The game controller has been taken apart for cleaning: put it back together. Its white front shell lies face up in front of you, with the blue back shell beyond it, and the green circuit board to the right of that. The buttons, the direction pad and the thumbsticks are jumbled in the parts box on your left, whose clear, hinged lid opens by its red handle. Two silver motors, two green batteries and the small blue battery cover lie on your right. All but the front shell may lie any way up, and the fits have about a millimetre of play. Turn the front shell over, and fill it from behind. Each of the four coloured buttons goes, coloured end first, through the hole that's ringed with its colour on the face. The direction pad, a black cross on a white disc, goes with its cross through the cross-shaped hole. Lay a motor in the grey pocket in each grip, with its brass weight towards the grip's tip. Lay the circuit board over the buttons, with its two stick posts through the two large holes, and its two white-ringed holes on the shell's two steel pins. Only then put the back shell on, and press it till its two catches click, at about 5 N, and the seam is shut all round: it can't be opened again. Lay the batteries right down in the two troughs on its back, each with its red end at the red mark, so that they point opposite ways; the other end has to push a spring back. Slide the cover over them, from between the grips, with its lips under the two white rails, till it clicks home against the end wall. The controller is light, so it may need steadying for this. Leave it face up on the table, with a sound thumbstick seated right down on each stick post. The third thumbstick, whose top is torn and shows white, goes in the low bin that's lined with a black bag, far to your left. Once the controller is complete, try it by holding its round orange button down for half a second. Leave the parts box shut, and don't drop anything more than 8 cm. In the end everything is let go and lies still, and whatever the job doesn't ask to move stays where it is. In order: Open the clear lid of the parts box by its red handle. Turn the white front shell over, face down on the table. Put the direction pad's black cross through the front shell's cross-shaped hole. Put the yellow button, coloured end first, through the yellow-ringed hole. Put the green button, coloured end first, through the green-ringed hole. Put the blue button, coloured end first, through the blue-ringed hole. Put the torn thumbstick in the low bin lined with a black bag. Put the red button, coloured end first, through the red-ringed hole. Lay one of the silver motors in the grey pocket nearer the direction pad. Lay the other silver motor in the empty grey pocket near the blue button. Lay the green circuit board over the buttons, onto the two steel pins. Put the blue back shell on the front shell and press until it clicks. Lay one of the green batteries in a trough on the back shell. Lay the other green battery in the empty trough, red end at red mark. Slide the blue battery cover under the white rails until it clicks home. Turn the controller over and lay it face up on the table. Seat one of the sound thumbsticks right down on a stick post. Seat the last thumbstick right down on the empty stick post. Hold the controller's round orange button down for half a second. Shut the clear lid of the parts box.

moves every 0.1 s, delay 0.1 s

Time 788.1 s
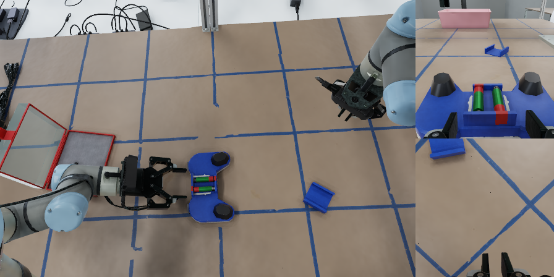C565 R575669340500600500427500568017 L472691303595531502503499400074

L497479501
L498477501
L499481501
L499480501
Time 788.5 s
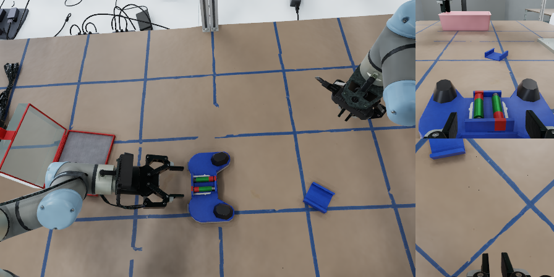C565 R575669340500600500427500568017 L471687303595531502503499400074

L499480501
L499478500
L499476500
L499480500
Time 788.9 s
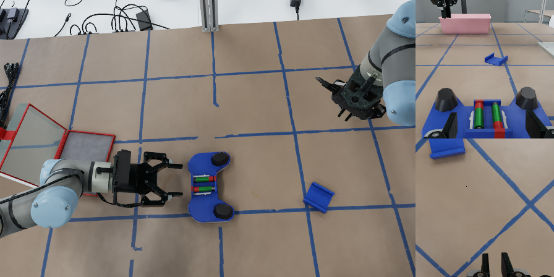C565 R575669340500600500427500568017 L471682303595531502503499400074

L499486501
L499492501
L500496501
L500498501
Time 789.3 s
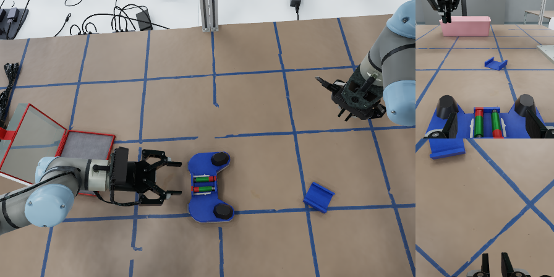C565 R575669340500600500427500568017 L471678303595531502503499400074

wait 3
L503501501500502500500
L513504503499506503500
L530510507499513507500
L551517511498520512500
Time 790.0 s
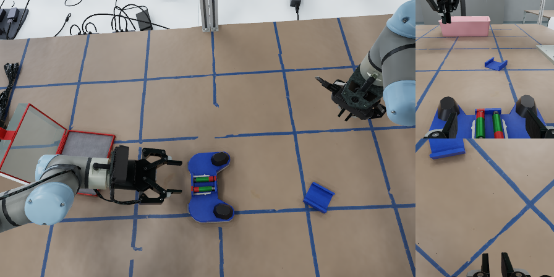C565 R575669340500600500427500568017 L472678304595532501501499400074

L576524514499527517500
L602530514501531521500
L627535510504533523500
L605528506504525518500
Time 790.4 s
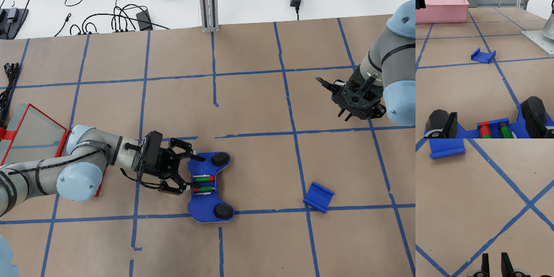C565 R575669340500600500427500568017 L488683307588543482481497402074

L621529498506524518500
L633529488508522517500
L608524488507517514500
L619524478509516513500
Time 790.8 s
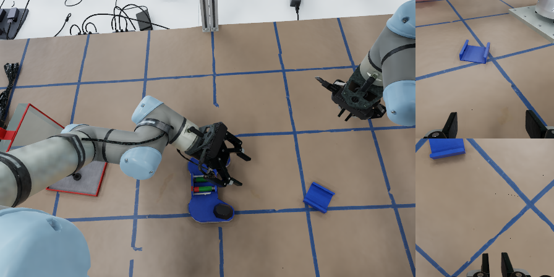C565 R575669340500600500427500568017 L516689308575557466461497408074

L619522471509514511500
L614520466509513509500
L595516468508510507500
L566512475506507504500
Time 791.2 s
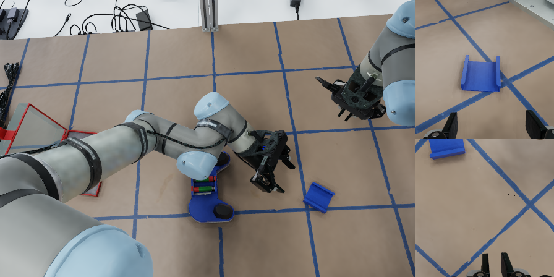C565 R575669340500600500427500568017 L544694303564567462450499413074

L539508484504504503500
L520506491502502501500
L509504495
L504504497
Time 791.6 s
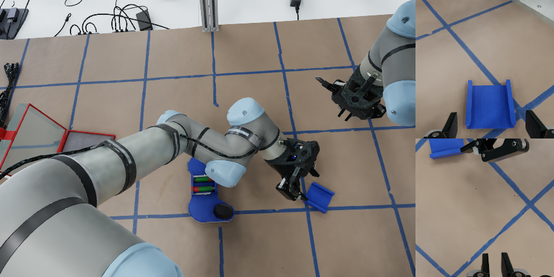C565 R575669340500600500427500568017 L557696299560570462446501416074

L502503498
L501503499
L500502500
hold
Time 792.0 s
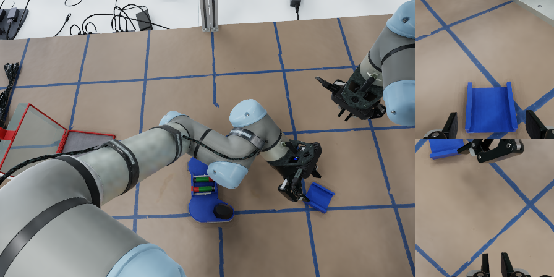C565 R575669340500600500427500568017 L558696298560570462446501416074

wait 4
L500502500
L501505499499500501505
L502507498
L503509498
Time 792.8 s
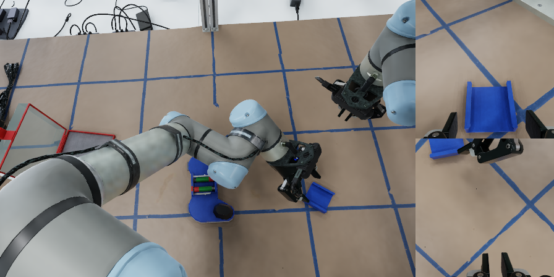C565 R575669340500600500427500568017 L558697298560570462446501416074

L503508498
L503507497
L503507498
L503507498
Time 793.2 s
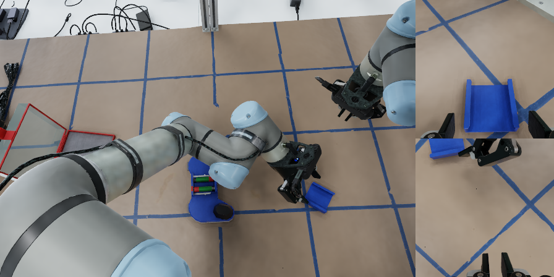C565 R575669340500600500427500568017 L558699298560570461446500416079

L503506498
L503506498
L503505498
L503505498
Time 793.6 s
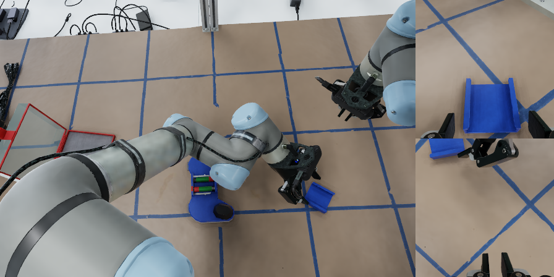C565 R575669340500600500427500568017 L558701298560570461446500416079

L503505498
L503505498
L502504498
L502504498
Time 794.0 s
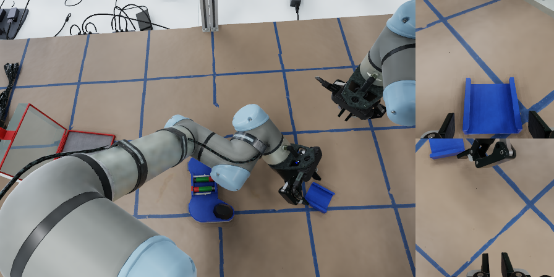C565 R575669340500600500427500568017 L559702297560570461446500416079

L502504498
L502504498
L502504498
L502504498
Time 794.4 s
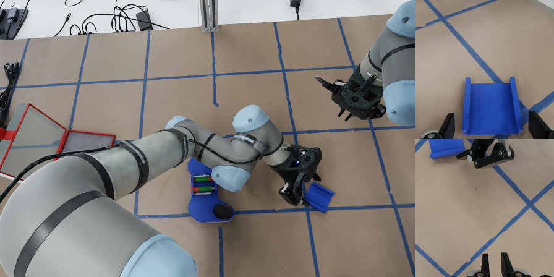C565 R575669340500600500427500568017 L559703297560570461446500416079

L502504498
L502504498
L502503498
L502502499
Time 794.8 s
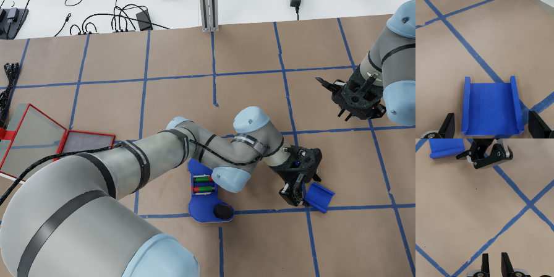C565 R575669340500600500427500568017 L559703297560570461446500416079

L501501499
hold
hold
L501500499500500500460
L501500499500500500460
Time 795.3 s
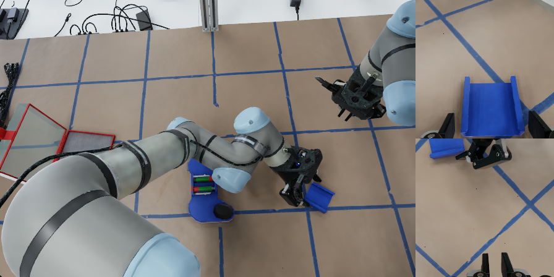C565 R575669340500600500427500568017 L560704297560570461446500416079

L500500500500500500460
hold
L500500500500500500460
L500500500500500500460
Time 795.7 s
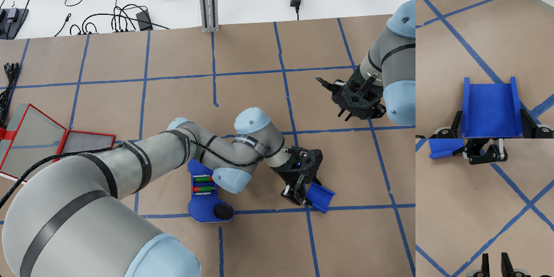C565 R575669340500600500427500568017 L560704296560570461446500416062

L500500500500500500460
L500494500500500500460
L500488500
L500482500
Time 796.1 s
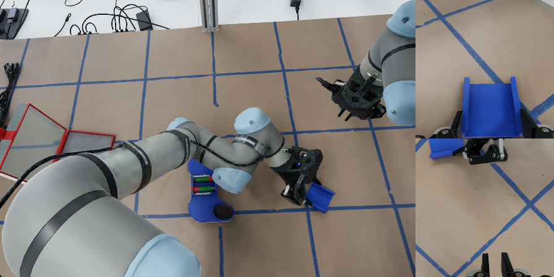C565 R575669340500600500427500568017 L560704296560570461446500416062

L500476501
L500476501
L500475501506502496490
L500474501511503493490
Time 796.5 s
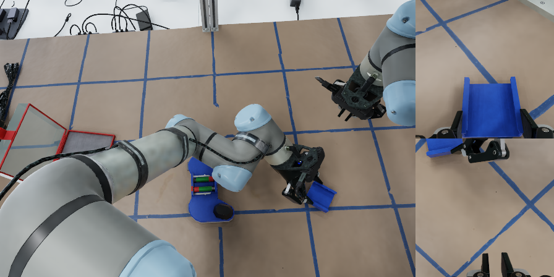C565 R575669340500600500427500568017 L560700296559570461446500416062

L500479501512504492490
L500478501515505490490
L500478501518505489490
L500480501516505490490
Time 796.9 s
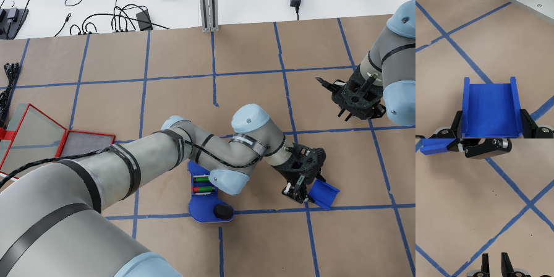C565 R575669340500600500427500568017 L560695297563570466444511418062

L500479501517505489490
L500477501518505488490
L500480501516505490490
L500478501517505489490
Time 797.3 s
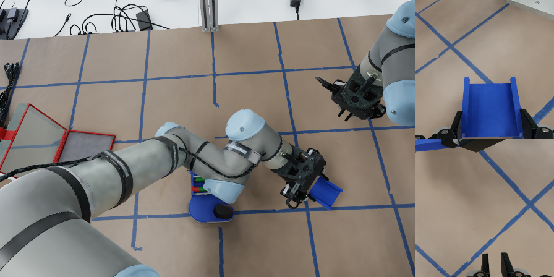C565 R575669340500600500427500568017 L560690297567569473442527423062

L500477501518506488490
L500480501516505490490
L500479501517505489490
L500477501518505488490
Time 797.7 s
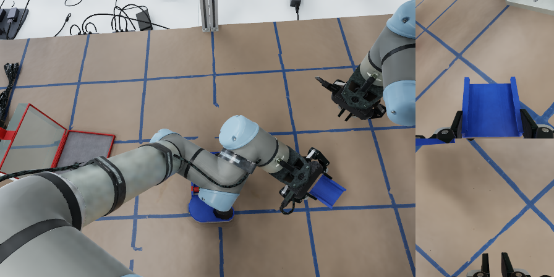C565 R575669340500600500427500568017 L560685297572566480442543431062

L500480501516505490490
L500479501517505489490
L500477501518506488490
L499480501516505490490
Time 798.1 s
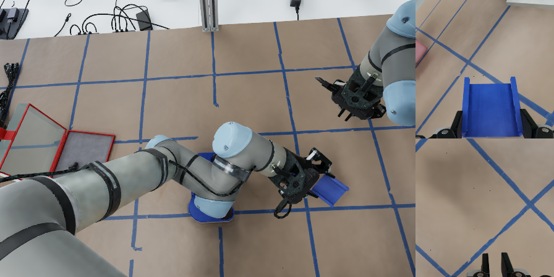C565 R575669340500600500427500568017 L561681297577562485443557441062

L499485501512503492490
L499490501507502495490
L499493501504501497490
L499495500
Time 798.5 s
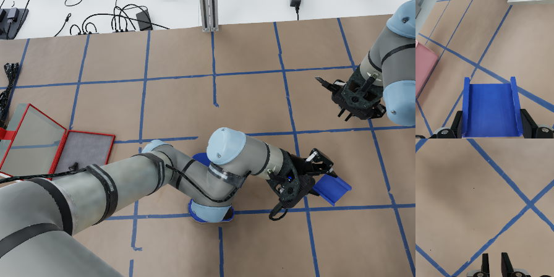C565 R575669340500600500427500568017 L561677297581558489446567449062

L499497500
L499497500
hold
hold
